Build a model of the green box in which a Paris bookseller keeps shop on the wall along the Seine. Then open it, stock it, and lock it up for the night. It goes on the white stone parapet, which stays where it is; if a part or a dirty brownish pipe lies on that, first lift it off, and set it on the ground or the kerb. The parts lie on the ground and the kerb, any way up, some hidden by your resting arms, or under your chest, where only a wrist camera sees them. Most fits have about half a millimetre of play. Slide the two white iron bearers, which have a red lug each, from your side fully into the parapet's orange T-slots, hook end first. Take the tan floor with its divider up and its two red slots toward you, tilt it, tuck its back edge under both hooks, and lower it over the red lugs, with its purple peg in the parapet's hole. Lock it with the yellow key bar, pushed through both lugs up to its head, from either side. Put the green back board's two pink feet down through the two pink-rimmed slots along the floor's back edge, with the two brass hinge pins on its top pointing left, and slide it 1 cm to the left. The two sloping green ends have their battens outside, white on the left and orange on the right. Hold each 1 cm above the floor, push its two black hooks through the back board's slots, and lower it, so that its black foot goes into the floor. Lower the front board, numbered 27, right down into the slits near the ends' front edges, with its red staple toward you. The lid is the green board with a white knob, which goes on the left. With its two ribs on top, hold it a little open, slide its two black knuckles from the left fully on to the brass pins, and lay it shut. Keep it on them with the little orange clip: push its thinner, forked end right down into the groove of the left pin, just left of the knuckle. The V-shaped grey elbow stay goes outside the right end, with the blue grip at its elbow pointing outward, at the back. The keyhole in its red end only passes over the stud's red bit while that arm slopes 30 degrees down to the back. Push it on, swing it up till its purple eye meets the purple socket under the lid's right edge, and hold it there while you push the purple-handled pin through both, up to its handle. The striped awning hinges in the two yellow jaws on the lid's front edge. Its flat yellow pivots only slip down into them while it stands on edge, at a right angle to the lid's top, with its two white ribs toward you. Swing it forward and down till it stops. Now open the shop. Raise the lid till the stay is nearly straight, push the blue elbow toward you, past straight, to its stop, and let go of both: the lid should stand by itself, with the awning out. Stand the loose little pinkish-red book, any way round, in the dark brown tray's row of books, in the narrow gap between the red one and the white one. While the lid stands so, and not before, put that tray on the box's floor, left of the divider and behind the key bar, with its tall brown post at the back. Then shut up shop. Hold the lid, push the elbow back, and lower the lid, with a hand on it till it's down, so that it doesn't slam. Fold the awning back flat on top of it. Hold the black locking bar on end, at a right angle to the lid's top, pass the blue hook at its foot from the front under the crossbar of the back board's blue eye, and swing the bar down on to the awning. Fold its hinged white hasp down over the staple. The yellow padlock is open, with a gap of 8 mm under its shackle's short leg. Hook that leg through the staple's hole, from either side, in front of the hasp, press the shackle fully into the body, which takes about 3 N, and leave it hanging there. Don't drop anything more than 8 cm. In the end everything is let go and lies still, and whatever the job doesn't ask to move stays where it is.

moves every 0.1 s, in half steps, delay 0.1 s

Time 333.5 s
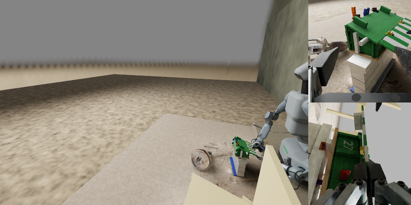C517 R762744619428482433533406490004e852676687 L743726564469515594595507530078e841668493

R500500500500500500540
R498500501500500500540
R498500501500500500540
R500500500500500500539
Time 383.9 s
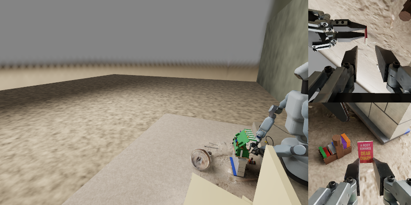C517 R791790669434560454434485574020e874661704 L791781659501558582434562457023e804686523

L500518513
L500514513e485502519
L500514513e483502520
L500514513
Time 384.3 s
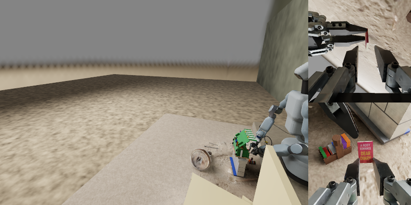C517 R791790669434560454434485574020e874661704 L791784661500559581434561456023e803687528

L500510509
L501508506
L500508509
L500510513
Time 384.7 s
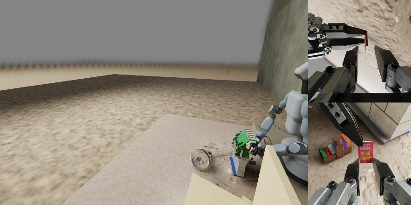C517 R791790669434560454434485574020e874661704 L791786663500559581433560456023e802688531

L499510512e484500517
L500506504e484498508
L499504498
L498504496
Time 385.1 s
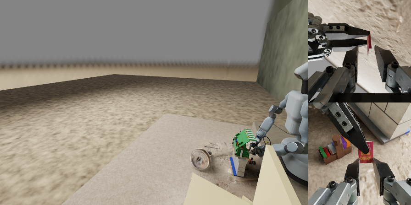C517 R791790669434560454434485574020e874661704 L791787666501559581433561456023e800688533

L498502496
hold
L499502498500500500477
L499500498500500500477
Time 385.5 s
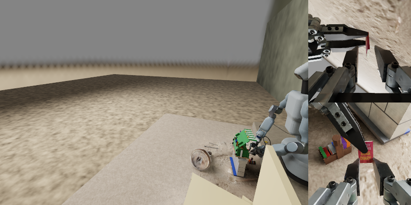C517 R791790669434560454434485574020e874661704 L791787665500559581433560456018e800688533

L499502498500500500487
hold
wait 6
R498500501500500500514
R500500500500500500512
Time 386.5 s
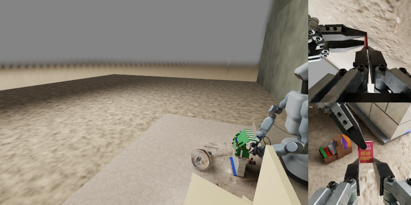C517 R791790668434560454434485574020e874661704 L791787665500559581433560456003e800688533

R501500502500500500510
R499496498
R499496498
R498498496
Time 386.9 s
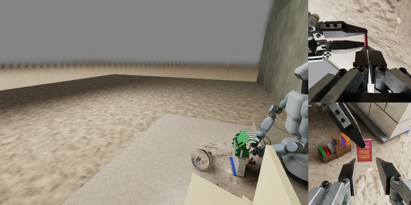C517 R791791669434560454435485574030e874661704 L791787665501559581433560456003e800688533

R499498494
R500496496
R498496496
R497496495
R499496494
R499496494
R497496495
R498496496
R500496496
R499496494
R497496495
R497496495
R497496495
R499496494
R500496496
R498498496
R498498496
hold
R500498496
R500498496
R498498496
R498498496
R500498496
R500498496
R498498496
R498498496
R518480509499500503540 L501498497495512509498
R536464523499500503540 L502496495491524518498
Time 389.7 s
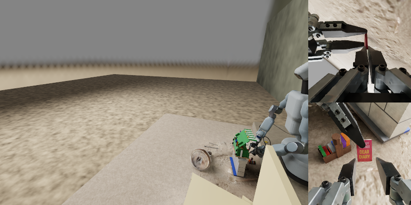C517 R791790669434560454435485574036e875660704 L791788665501560580432559457003e799688533

R543454533498498501538 L500492491490528520498
R531446527495498503519 L505490487492530520498
R504436522492500506508 L506492484493526517498
R482432522492500511500 L506494484494522514498e457486494
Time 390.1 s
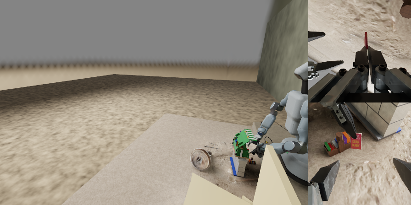C517 R799781676433558453435485574078e881653709 L791787662507566575418547468003e792686532

R470430521491500513500e520480508 L506494486494520514498e460486495
R484458512493500508500e518492500 L505496491495512509498
R486458511493500508500 L505496491495512509498
R484444512491498509500 L507498483495518512498
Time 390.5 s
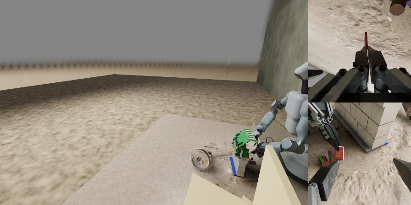C517 R794770680429551451436485576079e884649711 L792786660510569571411538476003e786683531

R476432523492500511500 L504498480493520512498
R482456513495500507500 L504498489495512507498
R483456506495498507500e518492500 L505496491497512508498
R478440506491498509500e527492496 L505500482495518512498
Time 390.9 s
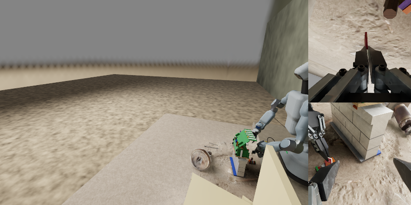C517 R791760684427545448437485576079e885645713 L793785657513573567406531484003e782682530

R471426518490502512500 L504502476494520514498
R484456508495500507500 L504498489497512508498
R483456502495500507500 L505500488495514507498
R479442497491500509500 L503504483493518512498
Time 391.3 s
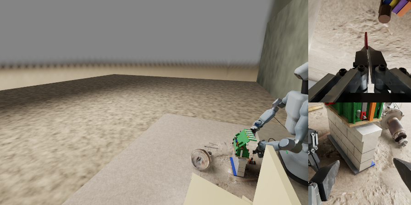C517 R787748686424538447438486578079e890644712 L794785653515577562403523495003e778680530

R470428503489500514500e522502491 L499502480494520514498
R482456500494498510500e520510486 L504502485497512508498
R478458495493500508500 L501504488497512508498
R472446487489500510500 L501508484495518512498e474488510
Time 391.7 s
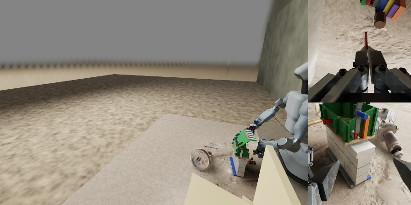C517 R782739687422530445440486578079e893644711 L794786651515580559401516503003e775678530

R467440487490500512500 L500506482493518512498e470486512
R478458491494500510500 L498504487495512509498
R490480494e514514487 L499510485493518512498
R499494494 L496518478489526519498
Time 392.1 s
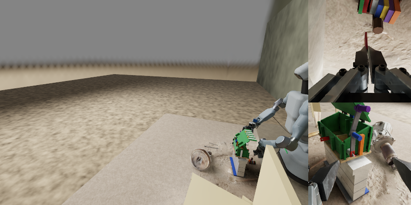C517 R777730686420522444441487580079e893644711 L794787648515583554401509514003e771676532

R502498495 L497522486492522515498
R500498496 L497526490495514509498e475488530
R502498495e513514485 L495526489495510504498e477488527
R502498495e515518481 L492522493497506504498
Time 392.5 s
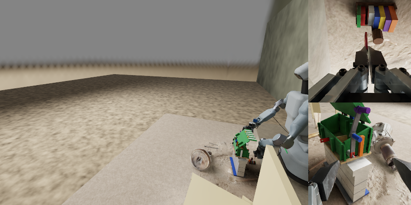C517 R777730686420522444441487580079e894646709 L794791645515587548404502526003e767675537

L495518498
L500520496
R500498496 L500520496
R502498495e510516484 L500520496e494498516
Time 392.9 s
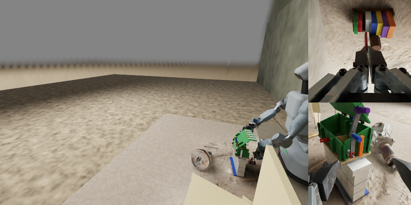C517 R777730686420522444441487580079e896648707 L793794645514587548404501527003e766674539

Re513520480 L500516496e494496514
L496510495
L495504498
hold
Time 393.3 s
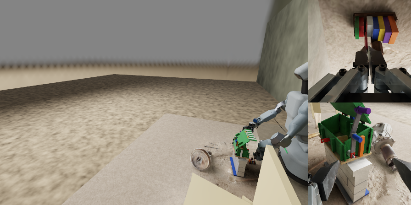C517 R777729686420522444441487580079e898650705 L793796645515587547404501528003e766674541

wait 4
L501508497
L502512495
L504512494
L504508494
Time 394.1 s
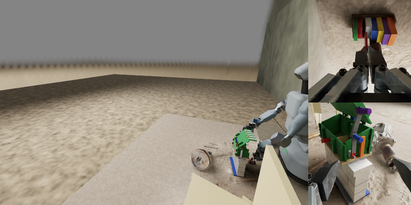C517 R777729685420522444441487580079e898650705 L792797645514587547404501528003e766674541

L504504498
hold
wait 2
L504504498500502500498
L504506498
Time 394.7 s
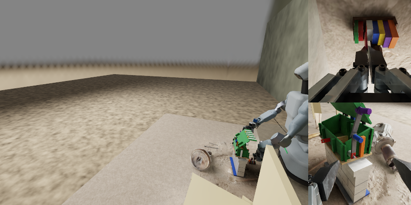C517 R777729685420522444441487580079e898650705 L793798644514587547404501528003e766675541

L501506497
L499506498
L500506500
L502506499
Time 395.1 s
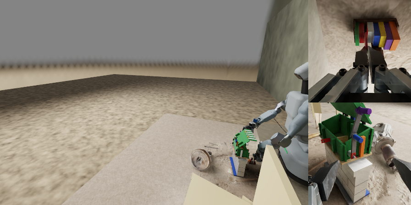C517 R777729685420522444441487580079e898650705 L793799644515587547404501528003e767675542

L502510499
L502514499
L499516498
L499516498e500500513
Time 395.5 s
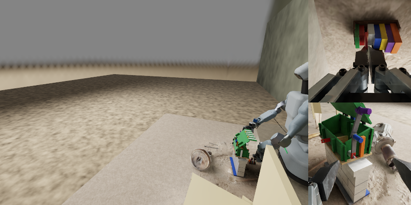C517 R777729685420522444441487580079e898650705 L793801644515587547404501528003e768676543

L499518498e498500514
L497516499
L496510497
L498504496
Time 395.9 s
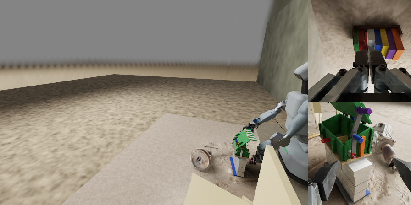C517 R777729685420522444441487580079e898650705 L793804644515587547404501528003e768676545

hold
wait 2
L500500500500500500514
L500500500500500500507
hold
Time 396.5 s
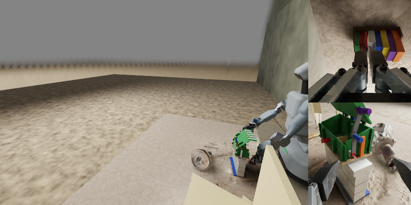C517 R777729685420522444441487580079e898650705 L793804644515587547404501528007e768676545

hold
hold
hold
L498486496
L498472492
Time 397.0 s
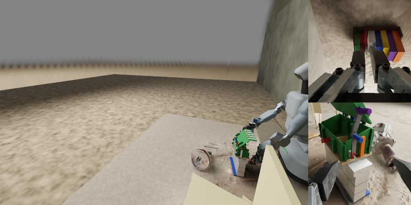C517 R777729685420522444441487580079e898650705 L793804644515587547404501528009e768676545

L496462493
L498458496
L496448491
L494438483
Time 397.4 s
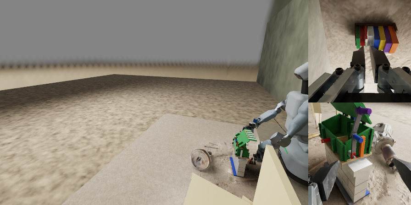C517 R777729685420522444441487580079e898650705 L792796640514587546404501528009e764673538

L492452488515500495500
L495470498530500492500
L486494485531500491500
L487504482527500491500e501494475
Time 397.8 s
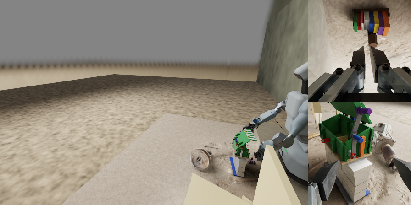C517 R777729685420522444441487580079e898650705 L791789640518579559404500529009e761669531

L482510482516500497500e497496490
L485508487514500497500
L485504492520500495500
L484510486520500495500
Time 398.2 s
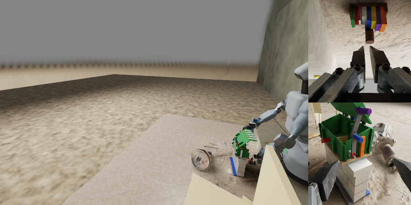C517 R777729685420522444441487580079e898650705 L789789639522567571404500529009e762669528

L484512486510498497500
L487508491516498497500
L492498502530500492500
L490514489515500495500e518516514
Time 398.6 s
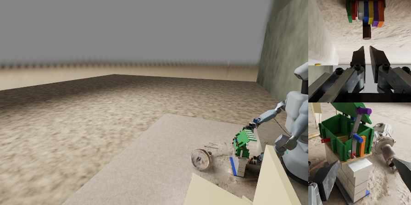C517 R777729685420522444441487580079e898650705 L788788638525551582404500529009e765672527

L488516488
L497502499
hold
hold
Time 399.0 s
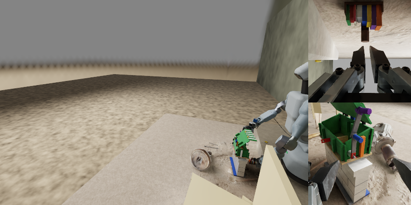C517 R777729685420522444441487580079e898650705 L786790636525551582404500528009e767674529

hold
L504508518500500500526
L510518533501500502526
L512524539501500502518
L507524528
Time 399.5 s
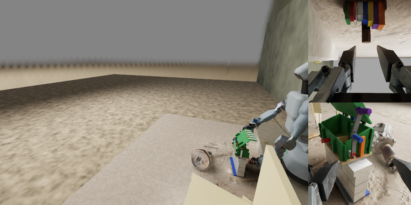C517 R777729685420522444441487580079e898650705 L789793642525550583404500529034e769676534

L499518516
L498514514
L501514515
L503512516
